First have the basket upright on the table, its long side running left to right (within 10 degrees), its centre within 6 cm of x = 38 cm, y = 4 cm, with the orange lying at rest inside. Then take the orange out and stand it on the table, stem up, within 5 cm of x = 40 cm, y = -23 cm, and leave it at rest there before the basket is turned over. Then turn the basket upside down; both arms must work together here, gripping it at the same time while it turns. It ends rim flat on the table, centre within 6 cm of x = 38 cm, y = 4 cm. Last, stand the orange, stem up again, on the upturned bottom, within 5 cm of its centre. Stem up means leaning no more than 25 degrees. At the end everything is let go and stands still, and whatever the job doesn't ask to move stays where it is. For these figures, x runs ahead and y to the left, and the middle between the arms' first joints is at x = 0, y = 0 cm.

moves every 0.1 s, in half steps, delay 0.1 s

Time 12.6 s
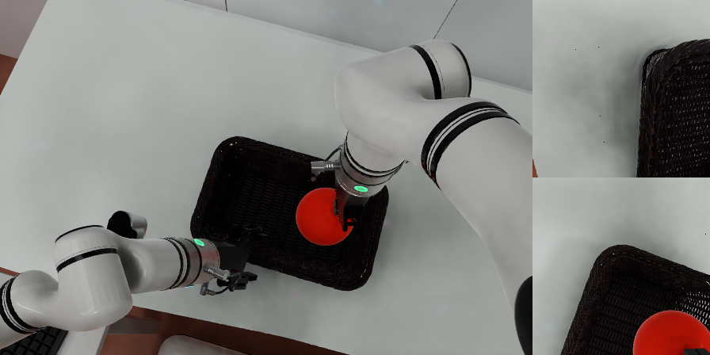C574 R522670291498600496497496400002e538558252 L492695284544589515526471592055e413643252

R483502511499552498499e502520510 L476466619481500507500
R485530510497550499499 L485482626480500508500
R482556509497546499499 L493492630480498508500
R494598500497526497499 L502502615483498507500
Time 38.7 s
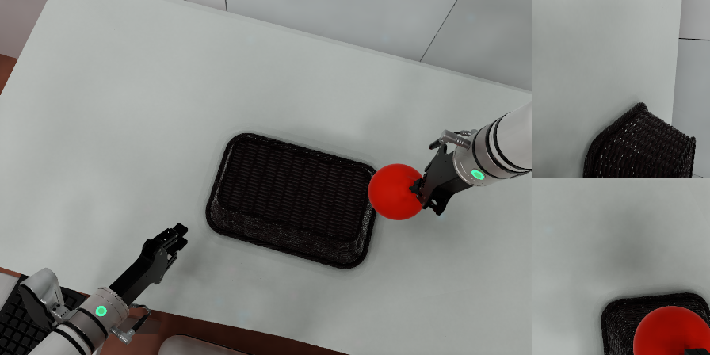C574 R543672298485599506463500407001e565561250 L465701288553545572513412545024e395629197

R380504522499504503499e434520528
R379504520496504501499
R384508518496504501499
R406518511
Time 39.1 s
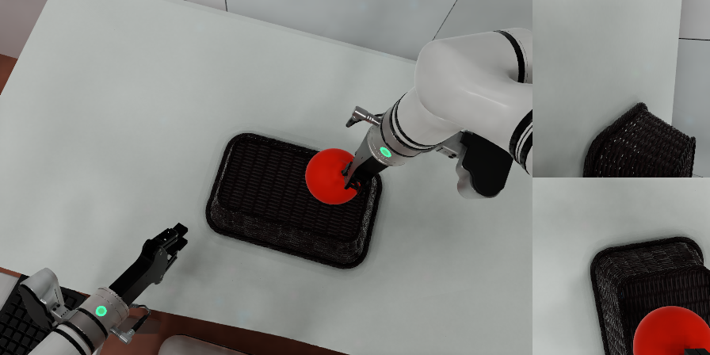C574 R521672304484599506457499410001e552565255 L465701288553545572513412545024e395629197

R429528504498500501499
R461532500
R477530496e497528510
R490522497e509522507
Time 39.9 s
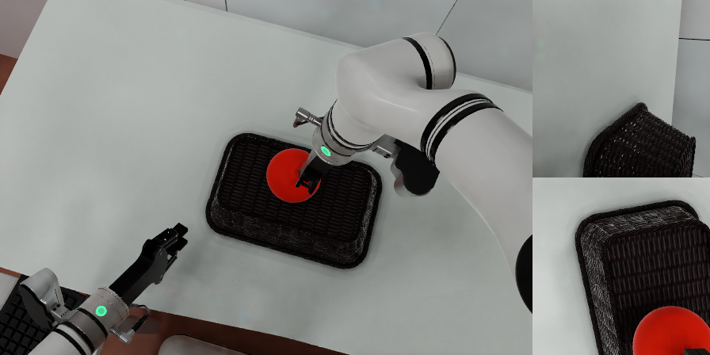C574 R512679305484599505456498410001e545572258 L465701288553545572513412545024e395629197

R493502498499500503529
R493504498501500502521
R492504497501500502505
hold
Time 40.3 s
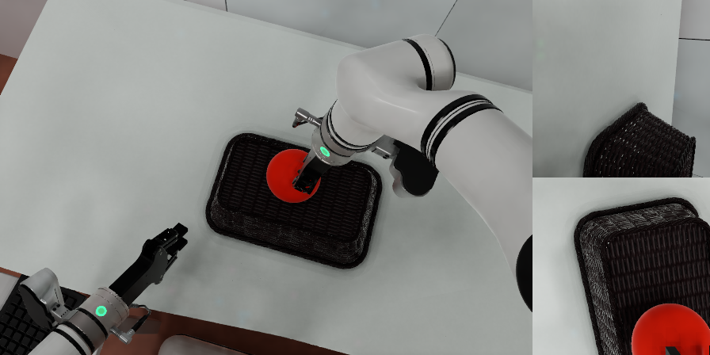C574 R511679305483598505456498410029e545572258 L465701288553545572513412545024e395629197

hold
hold
R503484501
R506470500
R508452499
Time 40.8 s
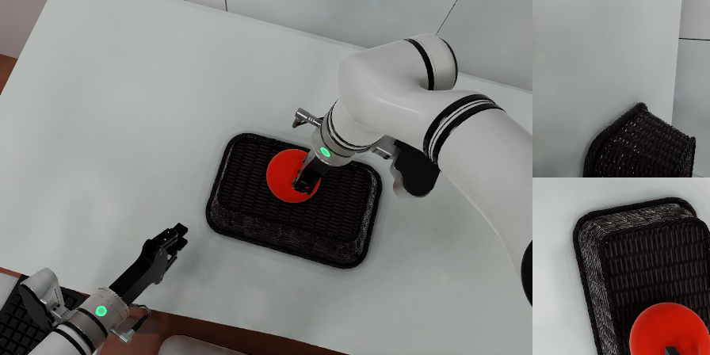C574 R512677305483598506456498410029e546570257 L465701288553545572513412545024e395629197

R507440497
R508444499
R506452498
R503474497
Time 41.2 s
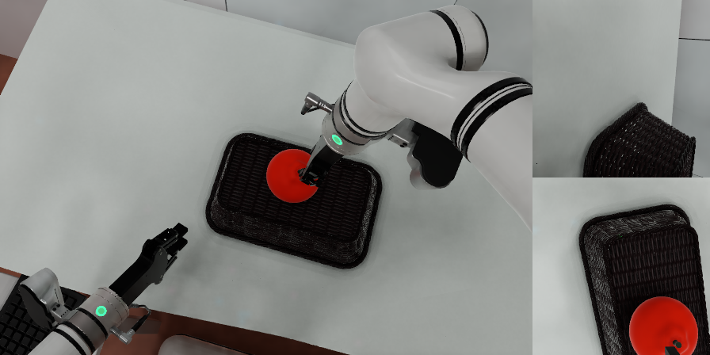C574 R514666304483598506456498410029e548565255 L465701288553545572513412545024e395629197

R500492500
hold
hold
hold
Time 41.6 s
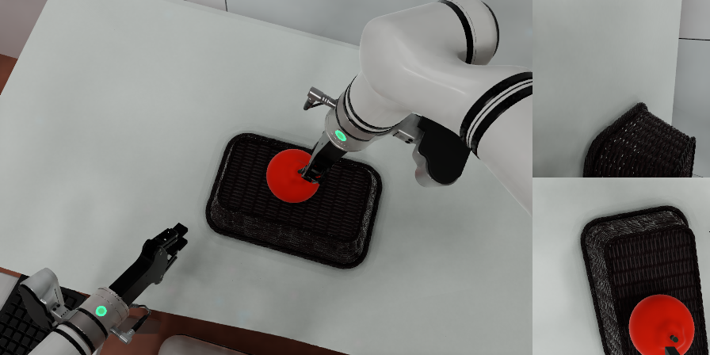C574 R514665305483598506456498410029e548563255 L465701288553545572513412545024e395629197

hold
hold
hold
hold
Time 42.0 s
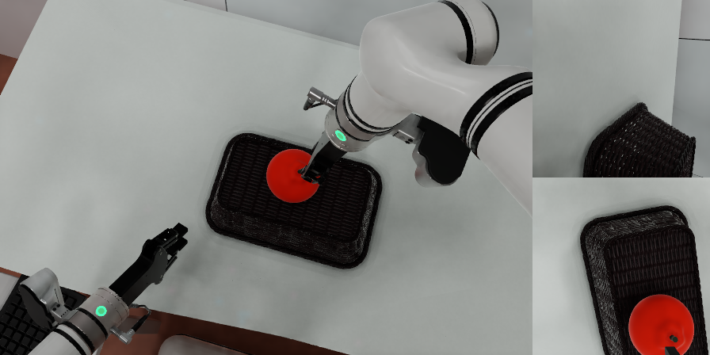C574 R514665305483598506456498410029e548563255 L465701288553545572513412545024e395629197

hold
hold
hold
hold
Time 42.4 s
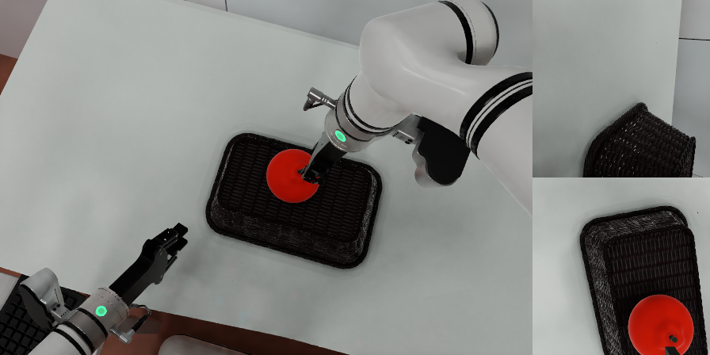C574 R514665304483598506456498410029e548563255 L465701288553545572513412545024e395629197

hold
hold
hold
hold
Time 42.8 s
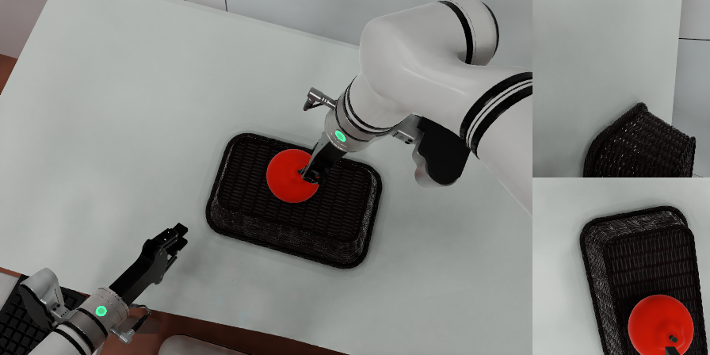C574 R514665304483598506456498410029e548563255 L465701288553545572513412545024e395629197

done
